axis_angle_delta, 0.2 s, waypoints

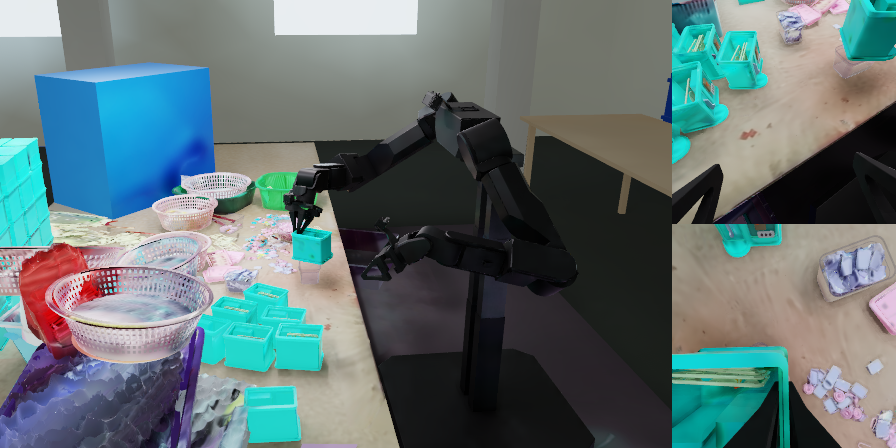R 493 15 147, 26 40 -88, 82 -57 -2, 6. L 315 304 155, 73 -38 -57, -46 -89 0, 99. Camera 567 1784 823, -10 -93 -34, -99 11 0

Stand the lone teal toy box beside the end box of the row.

right position: 1.9 3.2 -0.1; rotation: -0.91 -0.39 0.16 1.0; gripper: 0.0
left position: 0.0 0.0 0.0; rotation: -0.02 0.17 0.98 0.1; gripper: 9.9
